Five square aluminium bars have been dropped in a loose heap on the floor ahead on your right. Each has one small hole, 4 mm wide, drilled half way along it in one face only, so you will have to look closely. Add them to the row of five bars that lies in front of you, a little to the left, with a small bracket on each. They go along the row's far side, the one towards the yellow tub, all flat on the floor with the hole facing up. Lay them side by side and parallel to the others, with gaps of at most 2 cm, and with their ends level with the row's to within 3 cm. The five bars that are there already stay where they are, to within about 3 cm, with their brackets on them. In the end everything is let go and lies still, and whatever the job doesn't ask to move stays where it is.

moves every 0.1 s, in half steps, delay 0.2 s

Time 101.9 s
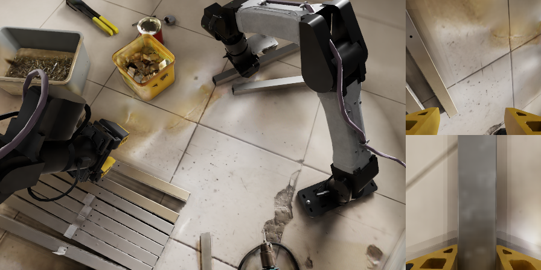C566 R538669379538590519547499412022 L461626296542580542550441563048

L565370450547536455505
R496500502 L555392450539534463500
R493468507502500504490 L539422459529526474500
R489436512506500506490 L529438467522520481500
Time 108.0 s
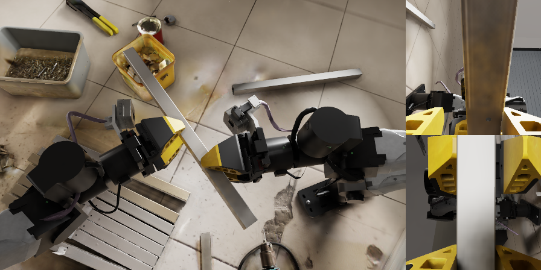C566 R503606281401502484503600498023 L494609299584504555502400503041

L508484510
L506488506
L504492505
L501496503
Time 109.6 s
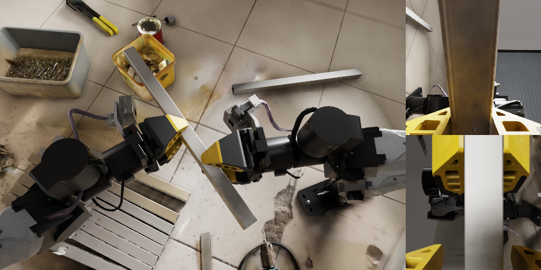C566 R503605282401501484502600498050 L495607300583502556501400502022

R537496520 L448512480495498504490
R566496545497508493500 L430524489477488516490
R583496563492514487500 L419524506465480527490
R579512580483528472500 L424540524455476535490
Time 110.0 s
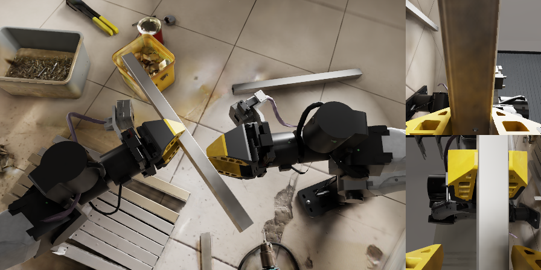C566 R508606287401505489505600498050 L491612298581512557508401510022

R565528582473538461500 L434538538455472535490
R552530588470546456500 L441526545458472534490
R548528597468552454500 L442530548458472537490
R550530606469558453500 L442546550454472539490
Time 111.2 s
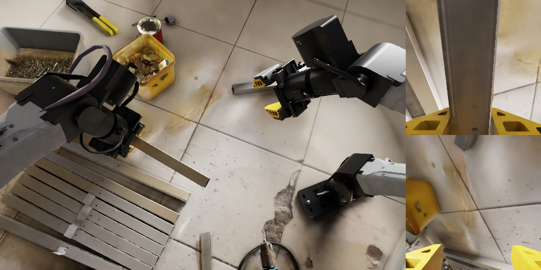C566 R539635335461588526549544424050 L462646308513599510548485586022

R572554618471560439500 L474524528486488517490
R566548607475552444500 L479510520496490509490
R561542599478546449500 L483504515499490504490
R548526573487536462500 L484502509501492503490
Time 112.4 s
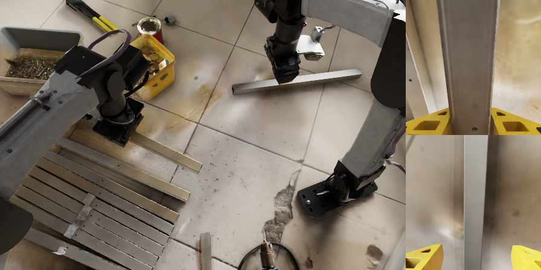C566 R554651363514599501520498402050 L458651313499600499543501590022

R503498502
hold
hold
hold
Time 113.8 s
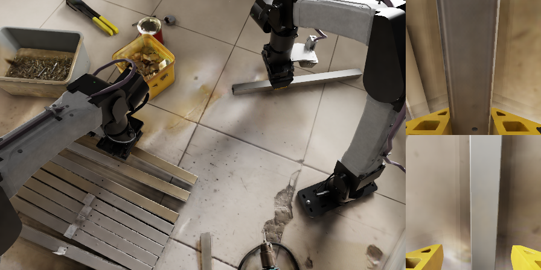C566 R555661365517599503517500401050 L455667309498600497542504590022

R507534486494500498491 L490512483
R507524486496500499491 L485510473
R506518487496500499495 L480508465
R506516487 L477508458493498503490
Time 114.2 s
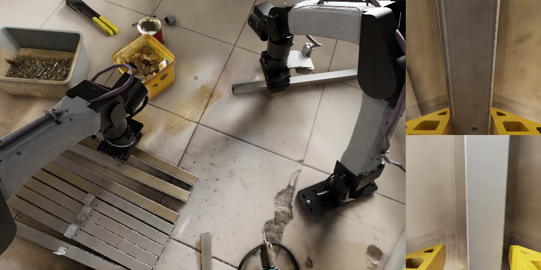C566 R555667364517598502516499401042 L455668309500600501542499591022

R506514487 L481510463493500503490
R506514487 L485508473
R504512491 L488508478
R502508494 L490508479
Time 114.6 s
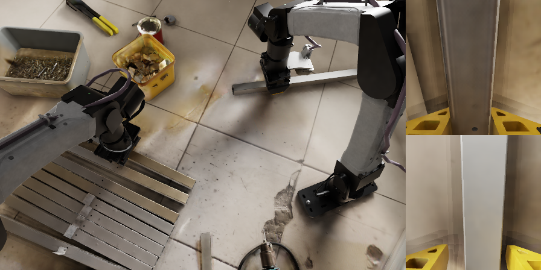C566 R555668364518598501516498401042 L454668307500600500542500591022

R499504497 L490508479
L490508479
L492508483
L493508486
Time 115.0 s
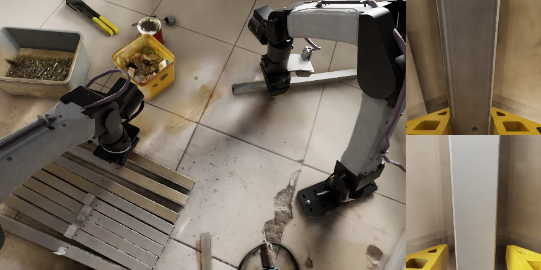C566 R555668363518598501516498401042 L454668306500600501542499591022

L493508488
L497508491
L497508493
L497508493
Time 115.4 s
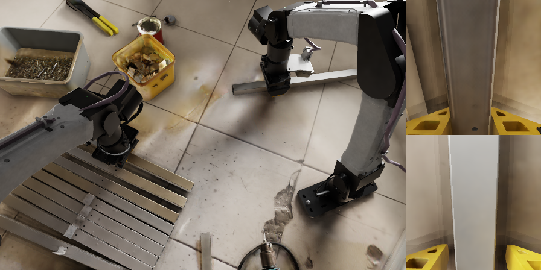C566 R555669363518598500516497401042 L453668305500600500542500591022

L499508494
L499508494
L498508496
L498508496
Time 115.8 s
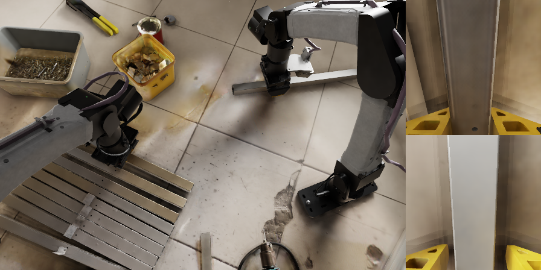C566 R555669363518598500516497401042 L453668305500600500542500591022

L499506494
L498506496
L498506496
L498506496
L498506496
R502500501500500500460 L498508496497500501514
R502500501500500500460 L498508496497500501509
R500500500500500500480 L498506496497500501508
R500500500500500500479 L502500504
R500500500500500500479 L506478506
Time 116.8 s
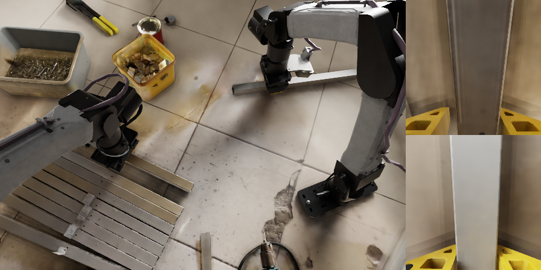C566 R555669363517598500517497401022 L452669304499600499542501591032

L508456510503500499500
L509420516505500496500
L517386528512500493500
R497466505504500501490 L537362520525510481500
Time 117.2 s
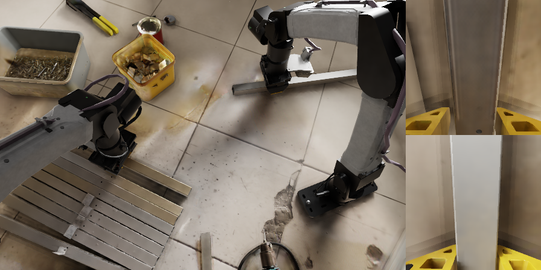C566 R555669363517598500517497401022 L451667301496600493541508591032

R495434511508500503490 L554350510537518470500
R484388506510494507490 L566334491552526455507
R471346504514488512490 L573328477563532446507
R446340473523470530490 L575332464565536442509
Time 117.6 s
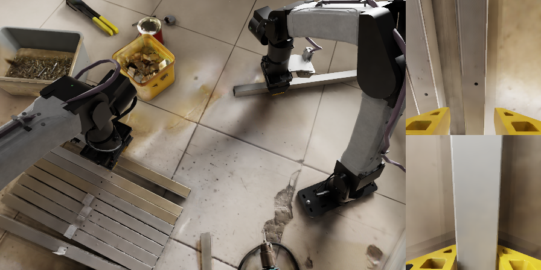C566 R556666361519598496517492402022 L453651301504600503546495589035

R429354440530454544490 L569338457562538443505
R413380396528434555490 L565344457559538444508
R407404373526424558490 L561344456559538444505
R405416364525416560490 L560344454561536445508
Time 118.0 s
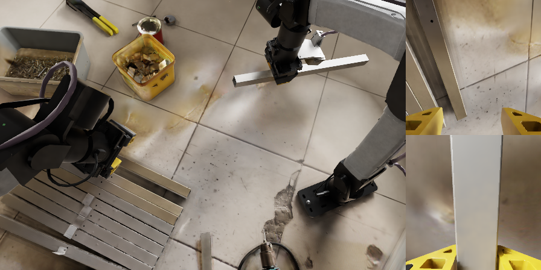C566 R549644353501600510533509406022 L463631296534588534552452571045

R406418360525412560490 L559342451560536446505
R409416362525410560490 L554356452554534452506
R412416362525410560490 L544368455548530457500
R413418360525410560490 L533398462536524468500
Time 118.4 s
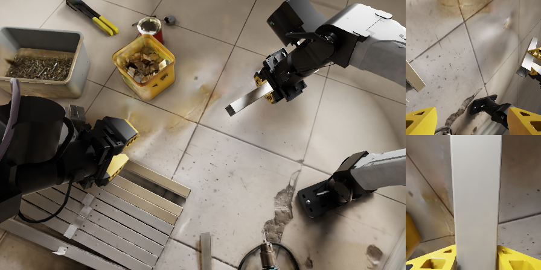C566 R535632332464592516561536430022 L471612292561560551543420543054

R417418358525410560490 L527416467526520476500
R422418358525412560490 L519434475518516483500
R427418362526414558490 L514440478516512487500
R433420363526416558490 L511442481515510488500
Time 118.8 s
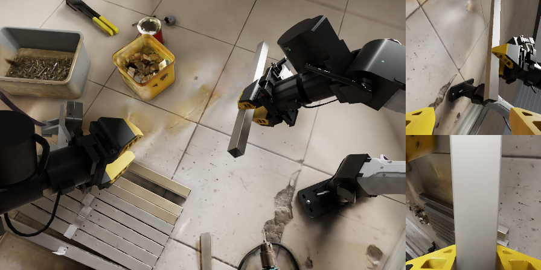C566 R521621312432574505568565467022 L474605290571548552537412531055

R436422366526416558490 L509440482515508488500
R446436379522426551490 L509440482515508488500
R453448391519434544490 L509440482515508488500
R468466418513450531490 L507450486511506491500
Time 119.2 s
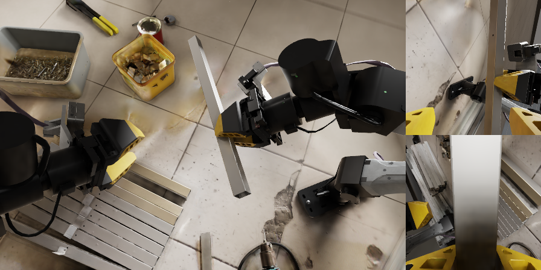C566 R508610294415550482550586503022 L475604289572547551536412530055

R482476437512462522490 L504466493508504496500
R495478458509474516490 L504480501
R501478469507482512490 L503482502
R503480478505488511490 L503484502
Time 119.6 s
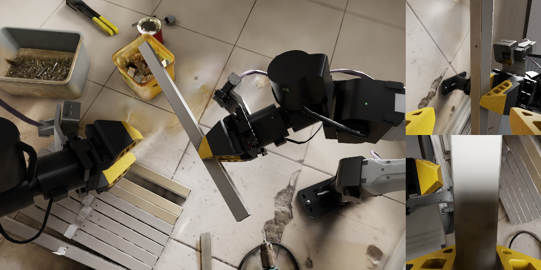C566 R503608285415542468539591515022 L475600287575543551534410525055

R503478481503490509490 L501488503
R503480481503490509490 L501494503
R503480481503490509490
R503480485503492507490
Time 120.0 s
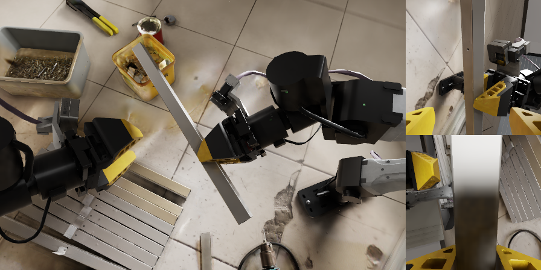C566 R503608285415541467538591517022 L476598287575541551534409523055

R504484491501496506490 L499504502
R503484495 L500504500
R504486498 L499504502
R501490498 L500504500
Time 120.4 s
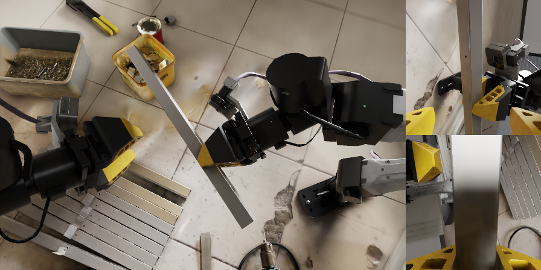C566 R503607283416540464535592518022 L476598287576541551533409523055

R500494500 L500504500
L500504500
R499496502
R499496502
R499496502
R499496502
R499496502
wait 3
R501490506496502509490 L502508504503498492500
R504484508492504516490 L506514506507498483500
R508494503483502525490 L512542508509498475508
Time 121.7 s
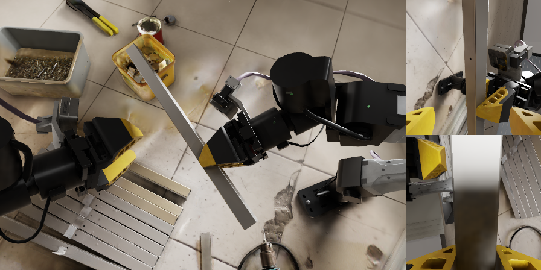C566 R503605283414537464532593519022 L476597288576539552532408522056

R511520498473500525490 L511574505506498473508
R505546496466496518490 L512576503507500471508
R503560495462492510490 L513578502506502470505
R502558497467490502490 L510576499500502478500
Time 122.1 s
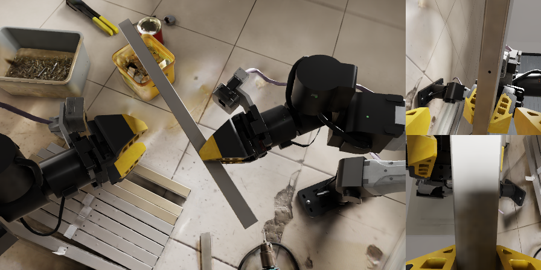C566 R503598282408510462505599514022 L479598291581515557514401506065

R502558501473492494490 L508572496494504487500
R502552501480494487490 L513542502494502491500
R502542504487498487490 L521516512496502495500
R501538506492500487490 L534514518
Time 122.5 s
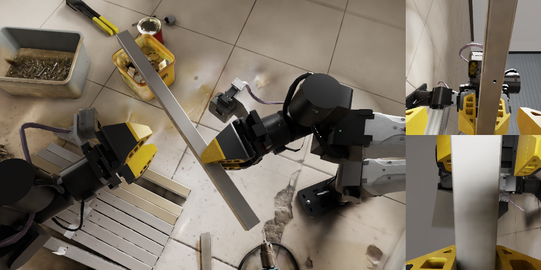C566 R503600281409499458497600503022 L481604292582502558502400501067

R500538507495502489490 L544502527
R500536507495502489490 L549494531
R498530506496502492490 L548494532502500497500
R499516504 L538496530
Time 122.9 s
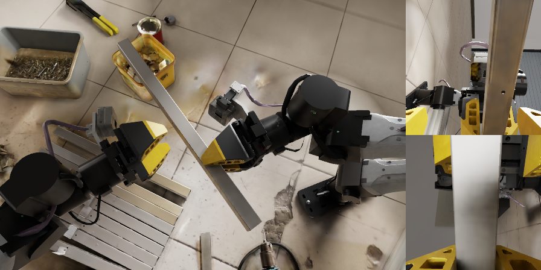C566 R503603281410500457501600499023 L489607295583504555503400503067

R501508503 L529496524
L516494516502498497473
L506494509502498497473
L501496506501498498486
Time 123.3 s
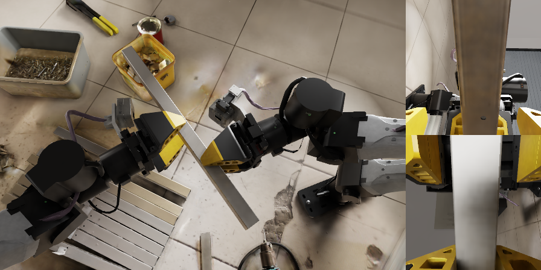C566 R503605282409501458503600498023 L494607299583504555502400503054

L501496506
L501496506
L501498506
L499500504
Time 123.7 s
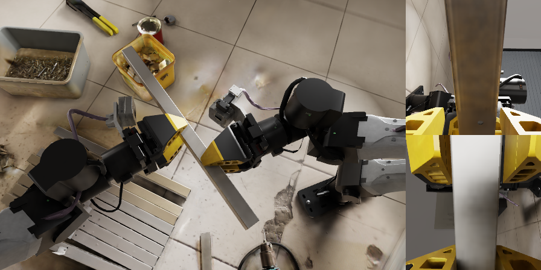C566 R503605282409501458502600498023 L494607299583503555502400502041

hold
hold
hold
hold
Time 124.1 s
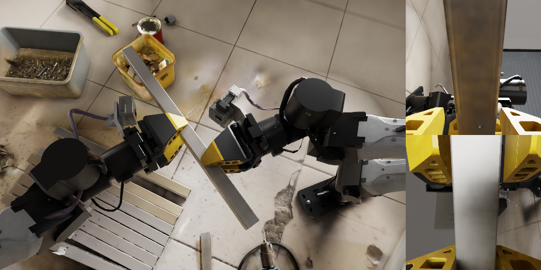C566 R503605282409501458502600498023 L495607300583503556502400502041

hold
hold
L500500500500500500460
L500500500500500500460
L500504500500500500477
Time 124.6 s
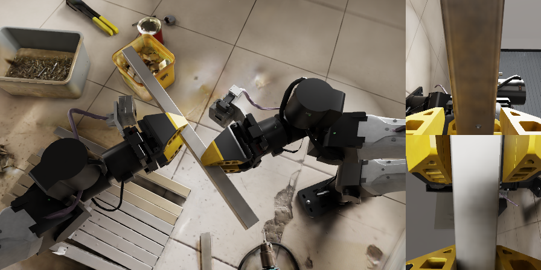C566 R503606282409501458502600498023 L495606300583502556501400502023

L500504500500500500478
R498500499500500500529 L500506500499500502478
R498500499501500498529 L500506500
R498500499501500498522 L500504500
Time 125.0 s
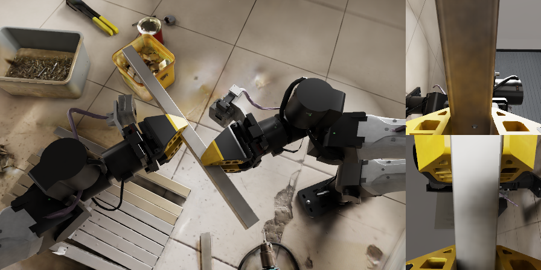C566 R503605282409501458502600498027 L495606300583502556501400502023

hold
R518494509 L472506488496498502490
R538490518501500503500 L444514479492496504490
R559480549513512502500 L433530489473488518490
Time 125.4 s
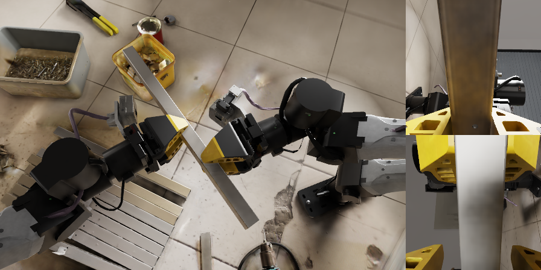C566 R503606282409503458504600498050 L495608300583503556502400503022

R571484567527520496500 L428532510459480528490
R553490579544532484500 L441552528449474536490
R529484579562536479500 L452544543452472535490
R511486584576532469500 L457536550454470536490
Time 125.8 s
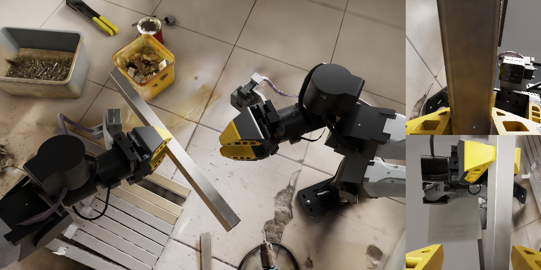C566 R514609293406515470516599500050 L484623298574538556522408532022

R505496597584530460500 L456552555452470540490
R501500599588522451500 L457564553449470543490
R502508598588514444500 L460564553451472544490
R506510598587504438500 L463560552453474545490
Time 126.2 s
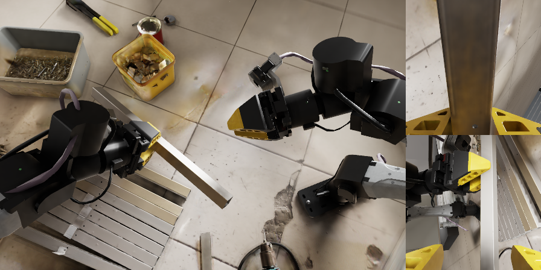C566 R516610303412545490542587526050 L476634303551573545539433564022

R509512598583496433500 L464562553454474546490
R512508597578488430500 L468560551459476543490
R515510597573482426500 L470558548464480539490
R514508587562478433500 L474540538477484528490
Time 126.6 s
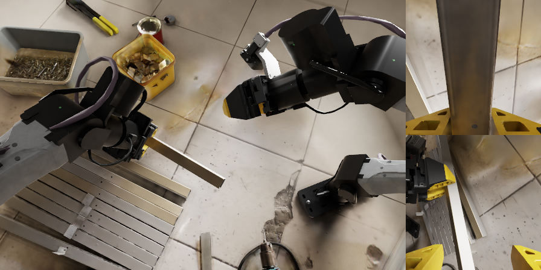C566 R518615316436576509569551552050 L471645309522595521546471584022

R514504577553476439500 L481526533487488520490
R512498558542480456500 L484508520495490511490
R507492543531484468500 L490500515501492506490
R504488527522490481500 L490498508501492503490
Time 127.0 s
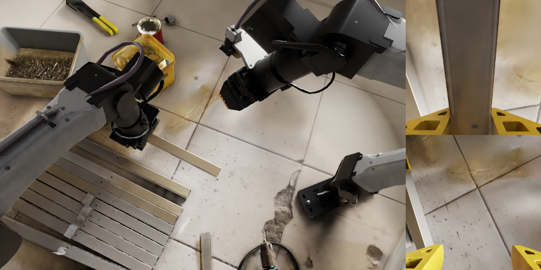C566 R520619326463590523572513568050 L469651313508599510545487588022

R501486517516494491500 L491500503501494503490
R499488509509498497500 L491502503499494502490
R498490506507500497500 L489504502499494502490
R497490505 L492502502
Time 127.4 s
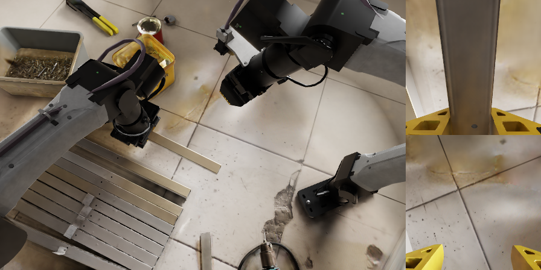C566 R521618329468591527569502572050 L469651314508599511544487589022

R497490505 L493502500
R499492504 L496502499
R501496503
hold
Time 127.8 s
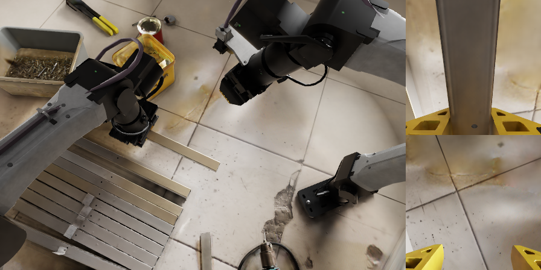C566 R520617329469590529569501572050 L468651314507599511542487590022

hold
hold
hold
L488522489492502504490
